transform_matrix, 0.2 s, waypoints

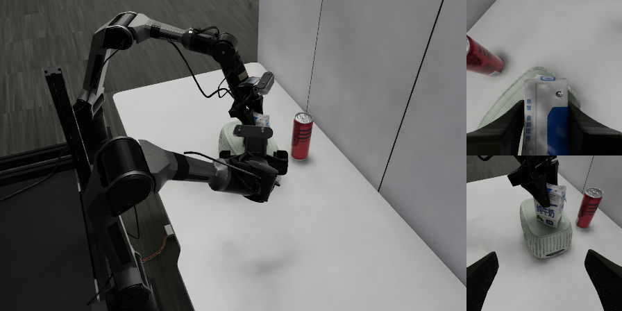R 328 -130 230, 29 82 -49, 94 -35 -2, 99. L 408 33 186, 25 -34 -91, -76 -65 2, 41. Camera 20 -824 912, 26 70 -67, 93 -36 0
right matrix: 0.186 0.938 0.293 0.328 0.457 -0.346 0.819 -0.130 0.870 -0.018 -0.493 0.230; gripper: 0.099
left matrix: 0.594 -0.763 0.255 0.408 -0.686 -0.646 -0.335 0.033 0.420 0.024 -0.907 0.186; gripper: 0.041

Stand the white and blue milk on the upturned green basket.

right matrix: 0.186 0.938 0.292 0.328 0.457 -0.346 0.819 -0.130 0.870 -0.018 -0.493 0.230
left matrix: 0.600 -0.759 0.253 0.407 -0.678 -0.651 -0.342 0.035 0.424 0.034 -0.905 0.181; gripper: 0.028
